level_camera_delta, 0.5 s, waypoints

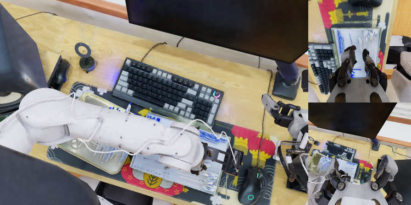R 300 552 167, 4 59 81, 100 0 -5, 120. L 157 847 43, 40 91 -10, -30 3 -95, 18. Camera 958, 0 96 27, 100 0 0

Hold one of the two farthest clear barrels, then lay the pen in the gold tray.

L475569505498479508501
